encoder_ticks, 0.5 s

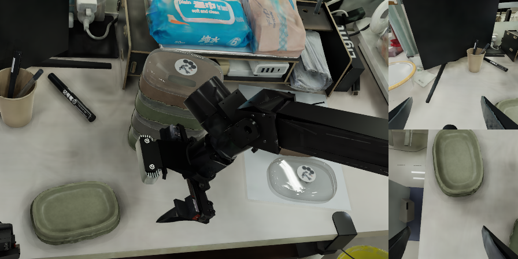R joints 39 110 81 -39 -24 -50, 295 30 80, -3 52 -85, 100 6 0, 87. L joints 1 2 1 -5 -6 2, 244 328 142, 98 12 -13, 12 -99 -4, 88. Camera -105 192 772, 59 -27 -76, -17 -96 21
2487,3303,2974,1600,1772,1484,87,2056,2066,2059,1993,1977,2074,88

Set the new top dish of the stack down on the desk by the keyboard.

2398,3162,2854,1595,1757,1482,88,2056,2066,2059,1993,1977,2074,88
